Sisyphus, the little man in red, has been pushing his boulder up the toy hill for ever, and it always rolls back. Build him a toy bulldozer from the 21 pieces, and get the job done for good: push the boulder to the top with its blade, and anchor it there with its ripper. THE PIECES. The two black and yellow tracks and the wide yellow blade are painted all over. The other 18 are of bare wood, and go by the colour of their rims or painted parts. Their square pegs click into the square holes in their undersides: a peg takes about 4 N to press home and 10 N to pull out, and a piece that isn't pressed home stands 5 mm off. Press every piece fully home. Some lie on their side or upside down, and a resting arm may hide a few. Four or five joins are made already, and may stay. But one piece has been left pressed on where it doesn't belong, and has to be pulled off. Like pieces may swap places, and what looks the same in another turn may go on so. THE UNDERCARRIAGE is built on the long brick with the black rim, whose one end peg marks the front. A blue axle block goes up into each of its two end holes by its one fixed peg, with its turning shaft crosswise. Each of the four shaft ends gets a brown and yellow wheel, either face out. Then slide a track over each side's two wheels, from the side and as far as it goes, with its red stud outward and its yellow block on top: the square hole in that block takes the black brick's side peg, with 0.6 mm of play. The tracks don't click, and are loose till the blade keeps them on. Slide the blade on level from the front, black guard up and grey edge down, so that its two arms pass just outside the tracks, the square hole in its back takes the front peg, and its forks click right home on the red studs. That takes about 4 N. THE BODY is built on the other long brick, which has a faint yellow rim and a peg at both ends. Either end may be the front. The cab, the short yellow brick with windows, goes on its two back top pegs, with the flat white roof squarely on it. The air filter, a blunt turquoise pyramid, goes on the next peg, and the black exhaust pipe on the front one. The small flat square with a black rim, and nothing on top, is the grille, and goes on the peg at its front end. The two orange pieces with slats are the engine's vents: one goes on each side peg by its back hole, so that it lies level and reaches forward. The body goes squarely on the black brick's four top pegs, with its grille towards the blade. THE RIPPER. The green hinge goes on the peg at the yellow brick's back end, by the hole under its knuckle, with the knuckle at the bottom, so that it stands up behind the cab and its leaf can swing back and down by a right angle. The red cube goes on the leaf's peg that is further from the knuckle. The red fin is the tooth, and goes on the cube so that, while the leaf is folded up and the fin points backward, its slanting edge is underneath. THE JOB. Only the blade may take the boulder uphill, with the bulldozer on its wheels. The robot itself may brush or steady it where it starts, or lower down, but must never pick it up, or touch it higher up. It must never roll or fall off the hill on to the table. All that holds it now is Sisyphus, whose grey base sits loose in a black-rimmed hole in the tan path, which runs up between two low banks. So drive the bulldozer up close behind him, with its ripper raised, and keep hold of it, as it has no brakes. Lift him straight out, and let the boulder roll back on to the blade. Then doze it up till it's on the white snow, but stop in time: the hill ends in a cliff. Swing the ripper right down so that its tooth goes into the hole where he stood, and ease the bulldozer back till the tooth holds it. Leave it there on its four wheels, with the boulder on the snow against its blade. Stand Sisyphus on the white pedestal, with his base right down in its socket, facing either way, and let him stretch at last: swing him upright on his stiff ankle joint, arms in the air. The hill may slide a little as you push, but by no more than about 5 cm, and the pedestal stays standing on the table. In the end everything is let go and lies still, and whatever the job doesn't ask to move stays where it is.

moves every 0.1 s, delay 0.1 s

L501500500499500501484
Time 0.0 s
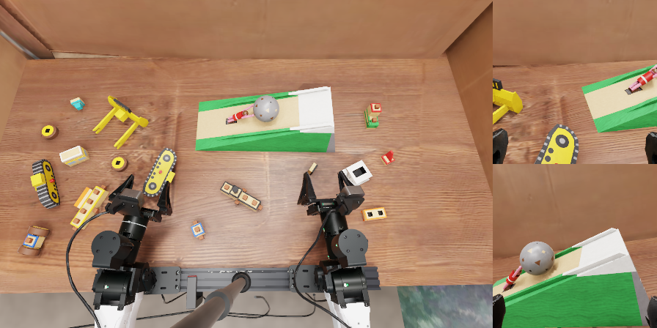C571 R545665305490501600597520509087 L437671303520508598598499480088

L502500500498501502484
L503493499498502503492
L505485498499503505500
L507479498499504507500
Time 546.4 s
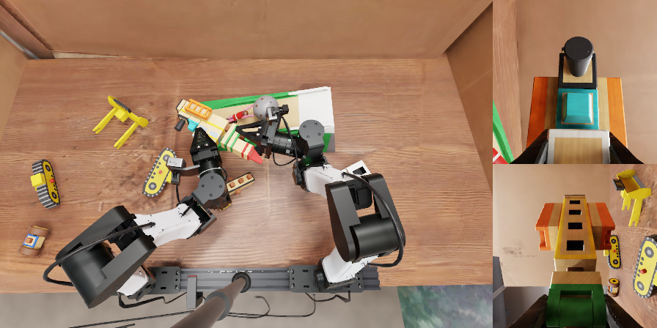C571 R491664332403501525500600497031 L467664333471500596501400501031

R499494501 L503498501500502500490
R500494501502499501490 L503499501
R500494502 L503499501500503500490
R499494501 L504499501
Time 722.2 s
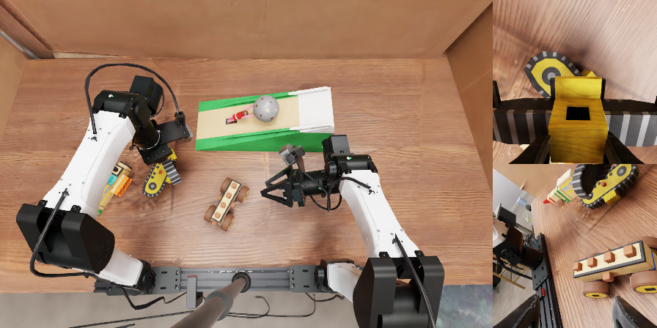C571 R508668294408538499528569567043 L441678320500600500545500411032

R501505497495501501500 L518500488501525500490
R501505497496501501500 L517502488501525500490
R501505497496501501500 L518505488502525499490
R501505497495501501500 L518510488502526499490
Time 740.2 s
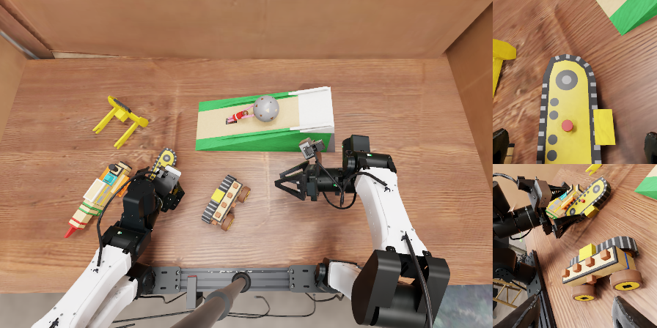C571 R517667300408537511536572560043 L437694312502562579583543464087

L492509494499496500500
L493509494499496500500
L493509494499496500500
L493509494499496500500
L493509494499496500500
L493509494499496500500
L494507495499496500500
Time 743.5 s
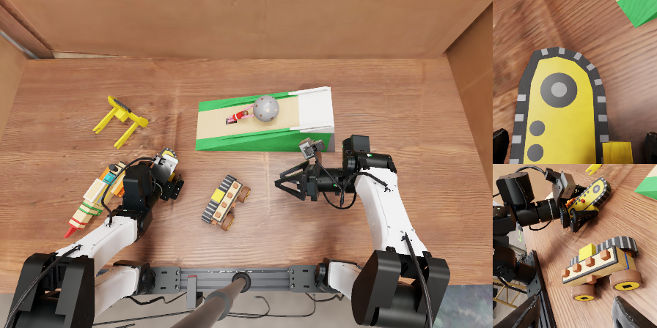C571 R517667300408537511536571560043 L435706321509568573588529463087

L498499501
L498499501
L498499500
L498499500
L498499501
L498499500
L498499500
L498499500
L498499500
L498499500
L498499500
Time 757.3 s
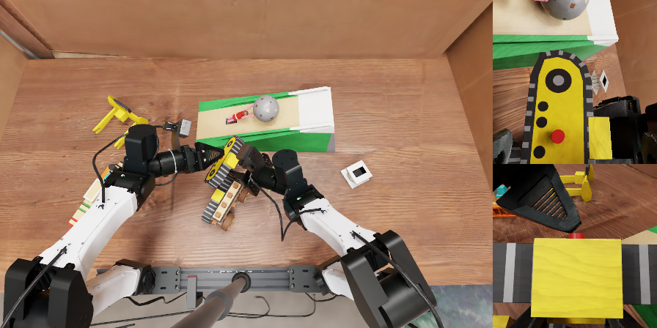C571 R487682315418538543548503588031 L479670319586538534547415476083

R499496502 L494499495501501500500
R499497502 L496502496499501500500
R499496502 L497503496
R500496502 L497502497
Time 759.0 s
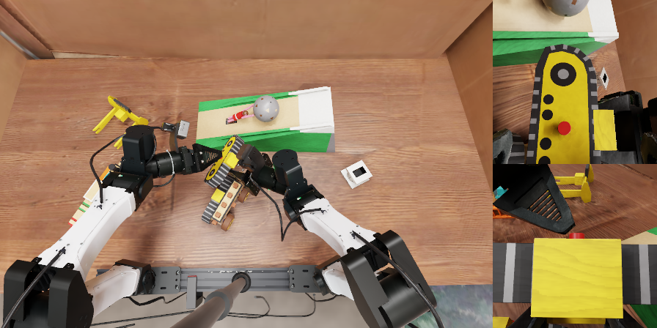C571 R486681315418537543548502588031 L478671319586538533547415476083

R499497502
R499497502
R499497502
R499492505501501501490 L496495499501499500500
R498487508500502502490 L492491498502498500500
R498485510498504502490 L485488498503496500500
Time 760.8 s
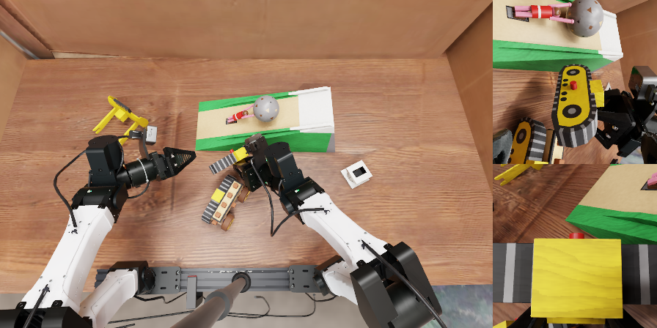C571 R493686317437561547575534556031 L462666316580538546550415482083

R510493506488519500490 L500503502
R511493504489519499490 L500503502
R512492504490519499490 L500503502
R513491504490520499490 L500503502
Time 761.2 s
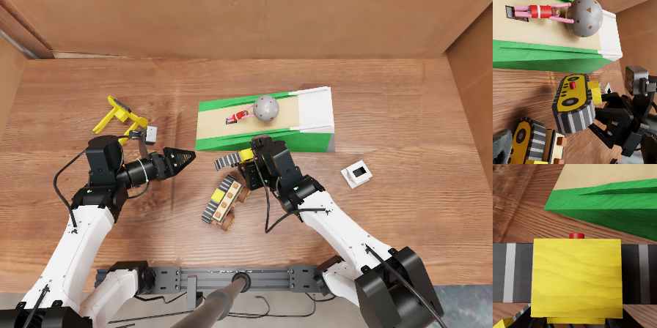C571 R496688316447571546584540536031 L462666316580538546550415482083

R514491504491520499490 L500503502
R515490503491521498490 L500502502
R515490501492521498490
R516491501493522497490
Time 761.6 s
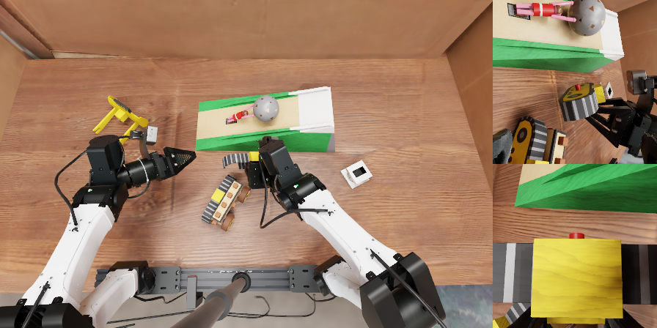C571 R502689314459580544591540512031 L462667316581538545550415483083

R517492501494522497490
R518498501494522496490
R519502501494522495490
R520506500494523494490
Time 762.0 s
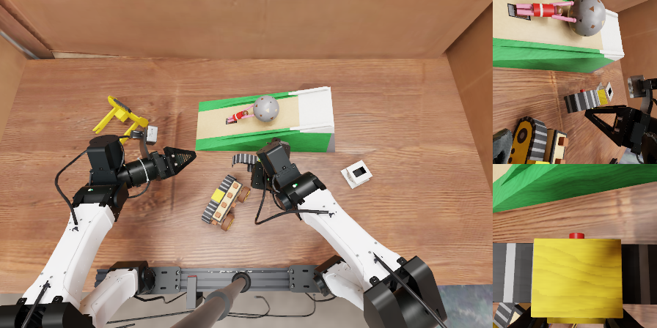C571 R507690312472587542593535489031 L462667317581538545550415483083

R521508499494523493490
R522510498494523492490
R523510497494523491490
R523507498496524490490
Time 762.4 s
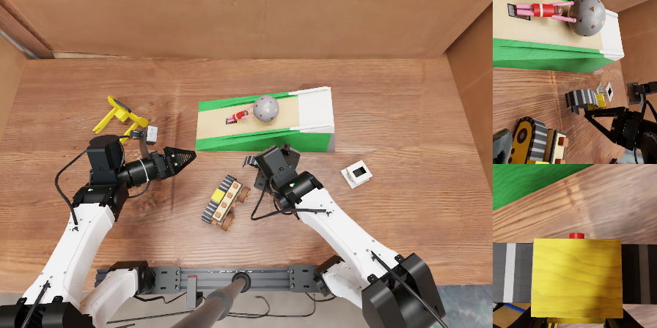C571 R514694308487592537590526466031 L462667317581538545550415483083

R524505499498524490490
R525503499500524490490
R526501498500524489490
R526500497501523488490
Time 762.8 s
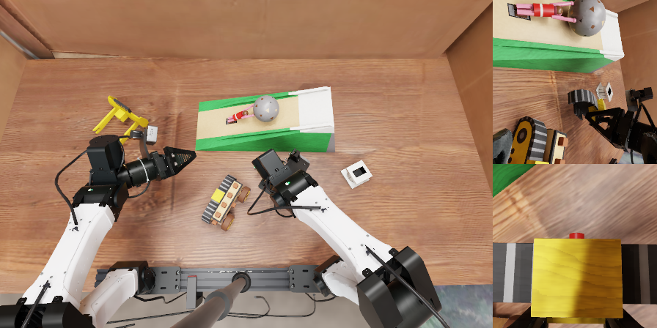C571 R521697305504594533582516445031 L462667317581538545550415483083

R526499498503523488490
R527497498504523487490
R528495498505523486490
R529498497506522485490
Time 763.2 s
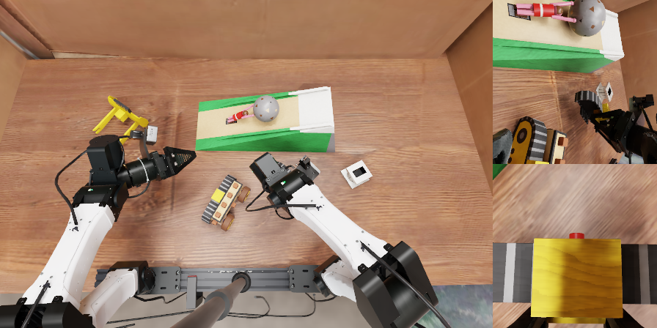C571 R528698302521594528569506428031 L462667317581538545550415483083

R529500496507521485490
R522500498506515488490
R517507499504510490490
R513513498502505492490
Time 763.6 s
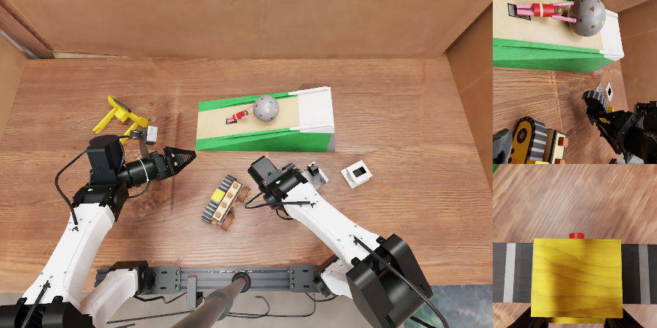C571 R534698300535590527555504417031 L462667317581538545550415483083

R513518495500503492490
R512517494499501493490
R512515494499501493490
R511513495498500493490
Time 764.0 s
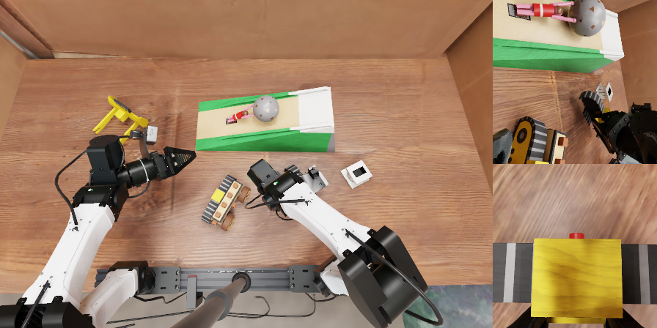C571 R535702300538589527552504415031 L462667317581538545550415483083

R511513494498500493490
R511513494498500494490
R511510494498500494490
R510508495498499494490
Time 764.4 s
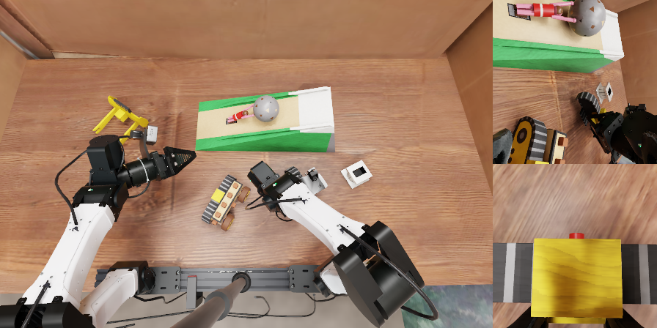C571 R536705299539588526551503414031 L462667317581538545550415483083

R509508496499499494490
R510508496499499494490
R510506495498499494490
R510505495498499494490
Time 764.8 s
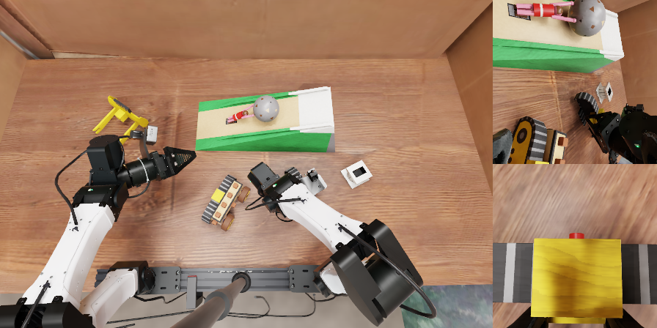C571 R536706299539588526551503414031 L462667317581538545550415483083

R509504496498499494490
R509504496498499494490
R509504496498499494490
R509504496498499494490
R509504496498499494490
R508503496499499495490
R507502497499499495490
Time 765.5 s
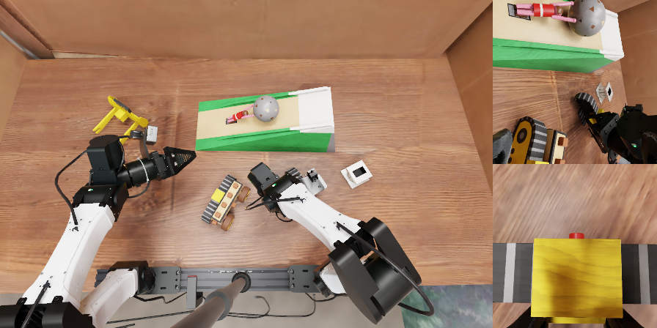C571 R536706299540588526552502414031 L462667317581538545550415483083

R507503496499500496490
R507502497499500496490
R507502497499500496490
R506502497499499496490
R506502497499499496490
R506502497499500496490
R506502497499500496490
R506502497499499496490
R506502497499499496490
R506502497499499496490
R506502497499499496490
R506502497499499496521
R506502497499499496521
R505502498499500497518
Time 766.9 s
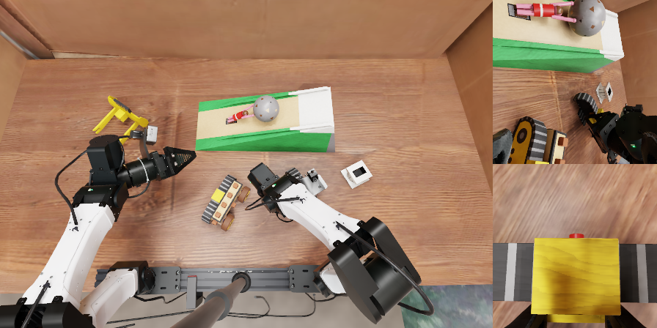C571 R537706299541587526552501414042 L462667317581538545550415483083

R503502498
R502501498
R501501498
R497495501501500501500
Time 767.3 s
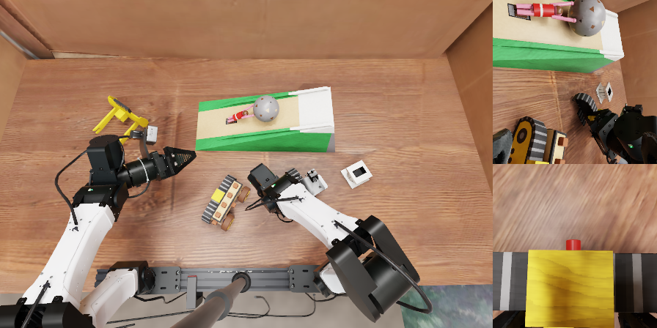C571 R538707299543587526552500415051 L462667317581538545550415483083

R493489505503500503500
R490483505504500504500
R487478506505501505500
R483474507505501506500
R482473506505501506500
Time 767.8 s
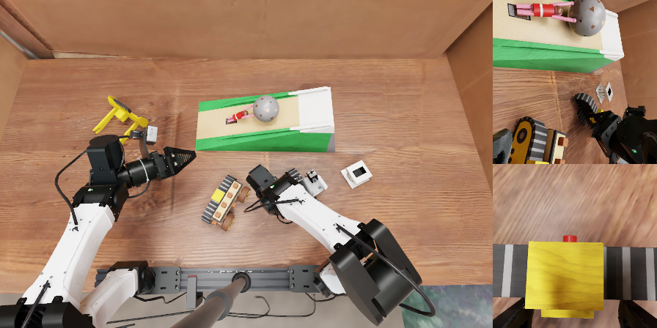C571 R537704298543586526553500415051 L462667317581538545550415483083

R481471503504501507500
R480468501504501507500
R480470502501497507500
R482473503498493506500
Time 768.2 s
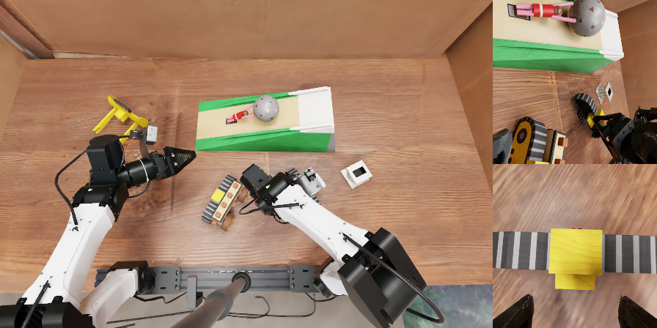C571 R534697297542586527554500416051 L462667317581538545550415483083

R487481503494488504500
R490486504492483502500
R493488504490481501500
R495488505490480501500
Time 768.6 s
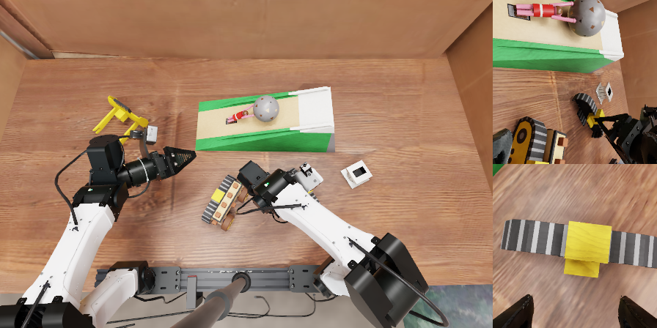C571 R531693297540588526563495423051 L462667317581538545550415483083

R496488506490479501520
R497489505490479501520
R496488505490479502510
R496488506490479502500
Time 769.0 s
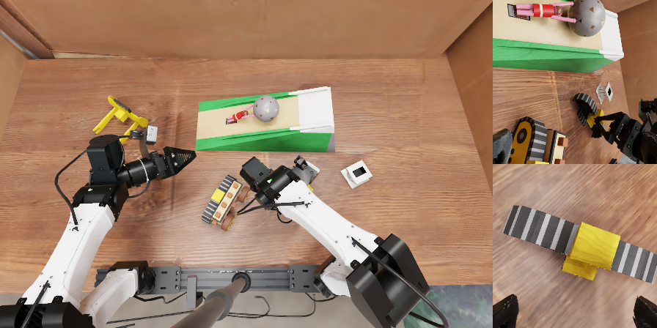C571 R532693297538589524577484438071 L462667317581538545550415483083

R496488506490479502500
R497488506490478502500
R497488506490478502500
R496487506491478503500
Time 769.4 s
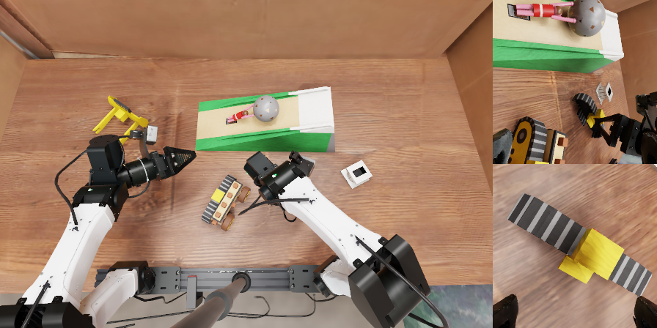C571 R533692298536591520587475457071 L462667317581538545550415483083

R496487506491478503500
R496487506491478503500
R496487506492478504500
R496487506492478504500
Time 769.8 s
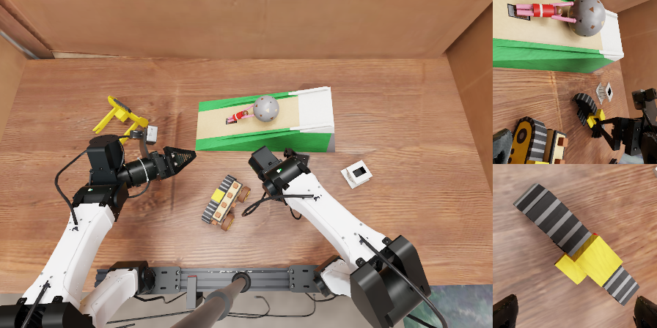C571 R534691298534592518593470479071 L462667317581538545550415483083

R497487506492478504500
R496487506492477504500
R496487506492477504500
R496487506493477505500
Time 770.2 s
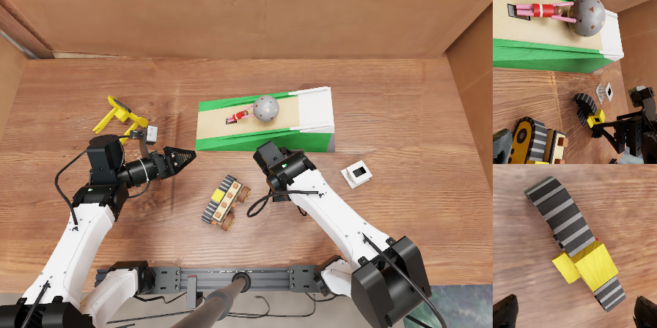C571 R535690299532594515595468502071 L462667317581538545550415483083

R497487506493477505500
R497486506493476505500
R495487506496482505500
R494488506498489506500
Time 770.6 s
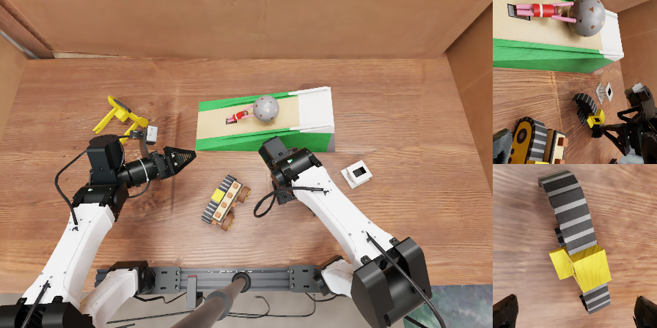C571 R536689299529595513591468526071 L462667317581538545550415483083

R494489505500495506500
R494489505501498506500
R494489504502499506500
R494489505502500506500
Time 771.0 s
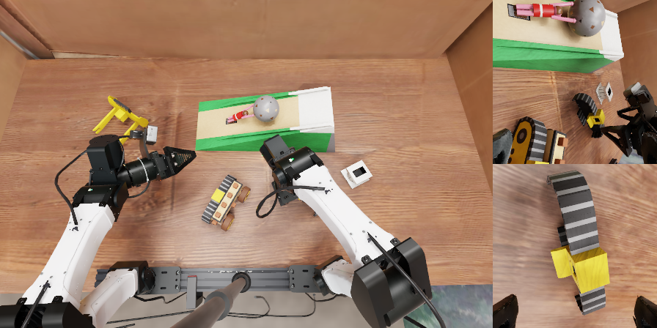C571 R536689300528595512589469533071 L462667317581538545550415483083

R494489505502500506500
R494489504502500506500
R494489505502501506500
R494489505502501506500
R495489505502501506500
R495489505502501506500
R495489505502501506500
R494489505502501506500
R494489504502501505500
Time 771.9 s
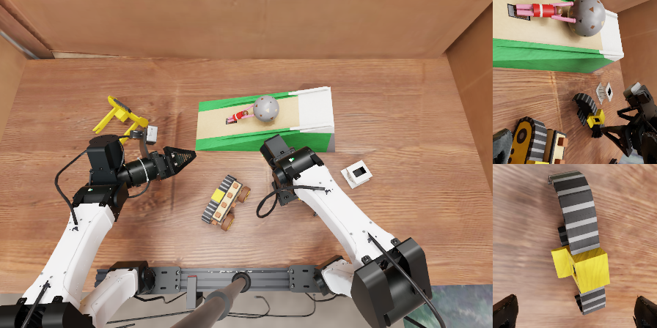C571 R536689300527595512589470533071 L462667317581538545550415483083

R495491504502500505500
R496493502502500504500
R497492503499493504500
R498491504497487504500
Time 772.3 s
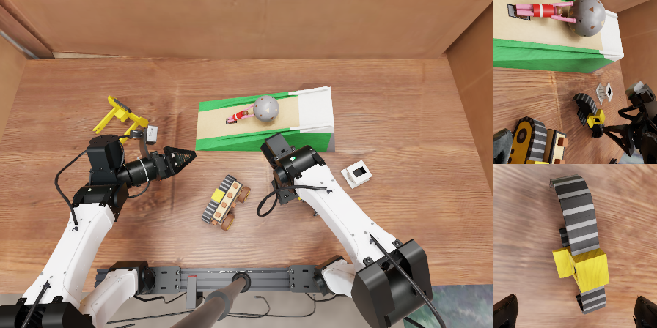C571 R535688300526596512590471534071 L462667317581538545550415483083

R499490504495481504500
R499490505494478504500
R498490504494476504500
R498490504494475504500
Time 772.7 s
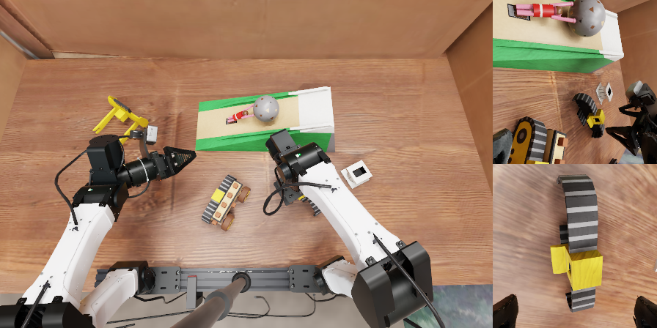C571 R536687301524597511583474549071 L462667317581538545550415483083

R498490504494475504500
R498490504495475504500
R497490504495474504500
R498491503495474505500
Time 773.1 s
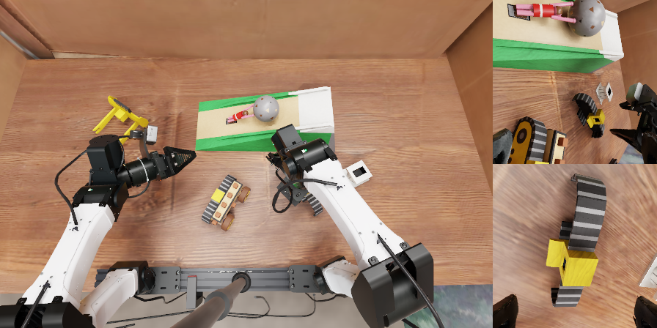C571 R537685301521597509569478569071 L462667317581538545550415483083

R498490504495474505500
R498490504495474505500
R497489504496474505500
R497490504496474506500
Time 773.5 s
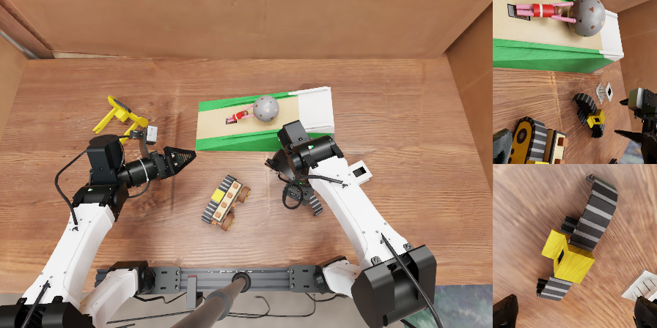C571 R539684302518598508550484585071 L462667317581538545550415483083

R498490503496474506500
R498490504496474506500
R497490504497473506500
R497490504497473506500
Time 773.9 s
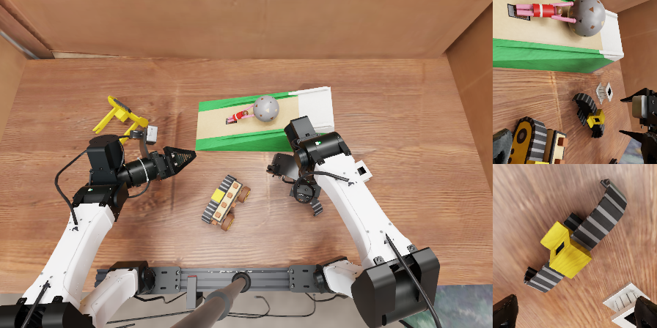C571 R540682303514599507528489595071 L462667317581538545550415483083

R497491503497473506500
R497490503498474506500
R497490503498474506500
R498490503498474506500
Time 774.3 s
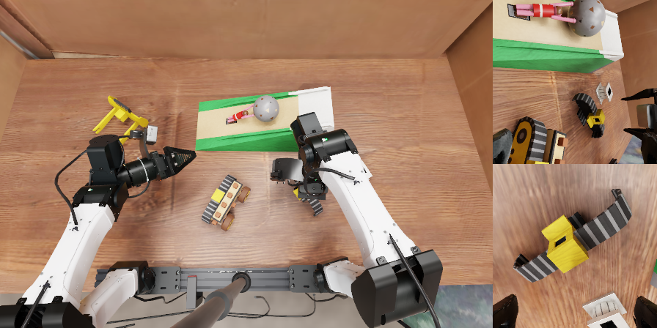C571 R541681303511599506504494600071 L462667317581538545550415483083

R498490504499473506500
R498490504499473506500
R497490503499473506500
R497489503500473506500
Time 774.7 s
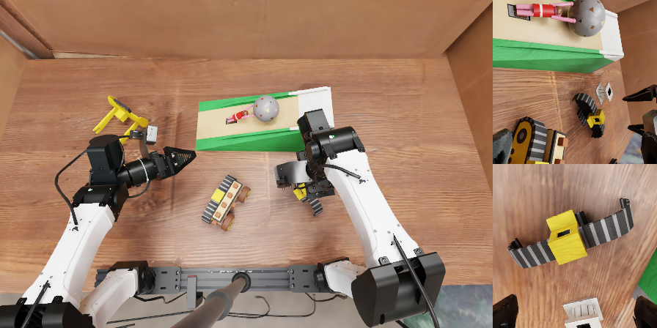C571 R542679304507600505479496598071 L462667317581538545550415483083

R497491503500475506500
R497491503500477506500
R497499502500482506500
R496505501499487505500
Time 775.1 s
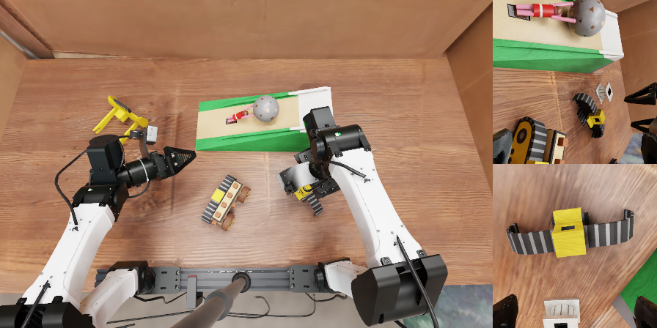C571 R543678304504600505458497591071 L462667317581538545550415483083

R496510499498490505500
R497510498498494504500
R497512495497496504500
R497513495496498503500
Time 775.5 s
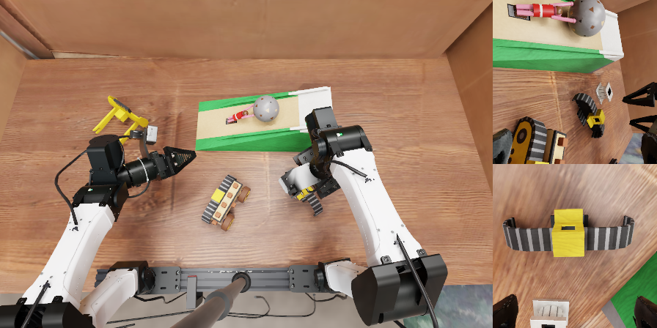C571 R543679305503600505449497586071 L462667317581538545550415483083

R497514494496499503500
R497514495496499503500
R497513495496500503500
R497512495496500503500
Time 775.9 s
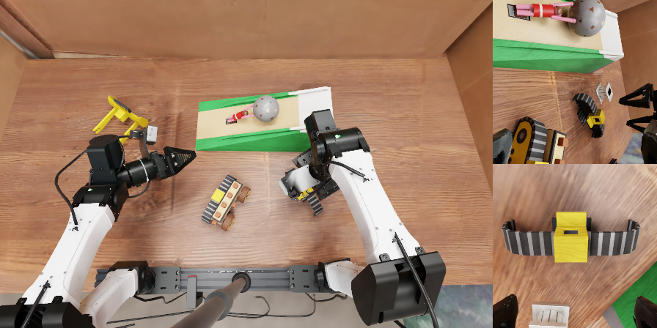C571 R543682304503600504448498585071 L462667317581538545550415483083

R497511494495500503500
R497509495496500503500
R497508495496500503500
R497507495497500503500
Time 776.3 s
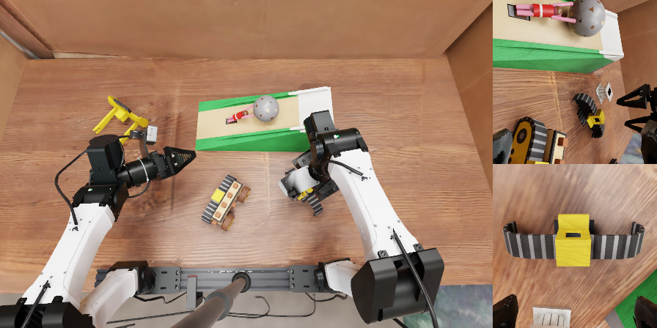C571 R543683304503600503448499585071 L462667317581538545550415483083

R497507495497500503500
R497507496497500503500
R497506496497500504500
R497506496497500504500
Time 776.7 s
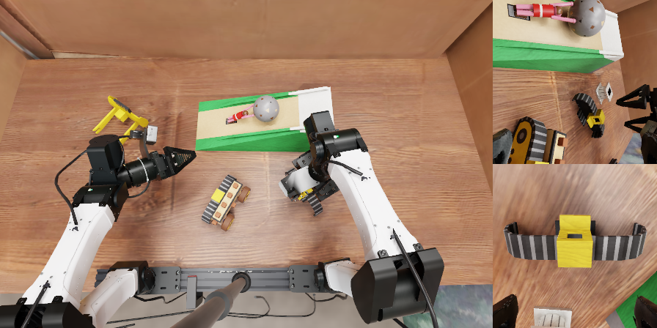C571 R543683303503600503448499585071 L462667317581538545550415483083

R497506497497500503500
R497506497497500503500
R497506497497500503500
R497506497497500503500
R497506497497500503500
R497505497497500503500
R497505497497500503500
R497505497498500503500
R497508497498500503500
R497512497497500503500
R498516496497500503500
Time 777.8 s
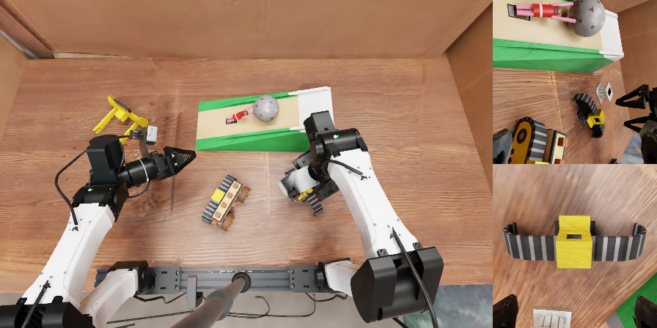C571 R543684304503600502448499585071 L462667317581538545550415483083

R498518496497500503500
R499523495496500503500
R499525495496500503500
R499521494496500503500
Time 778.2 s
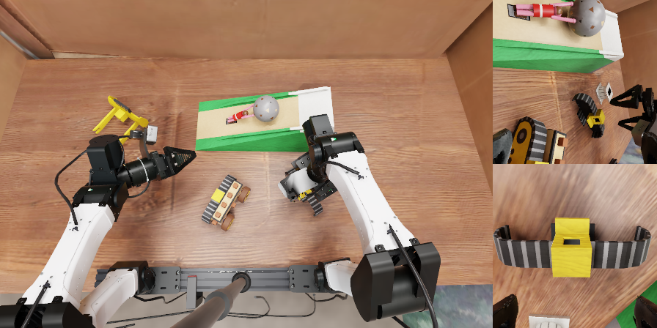C571 R543688304502600503448499585071 L462667317581538545550415483083

R498518494496500503500
R498517495497501504500
R498517495497501503500
R498513494496500503500
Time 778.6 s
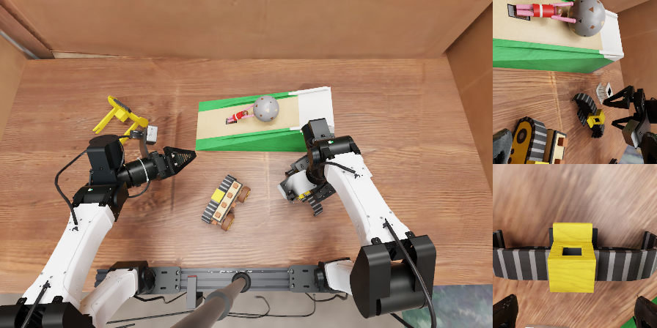C571 R543693304502600503448499585071 L462667317581538545550415483083

R497512495496500503500
R497513496497500503500
R497515495497500503500
R497516494497500503500
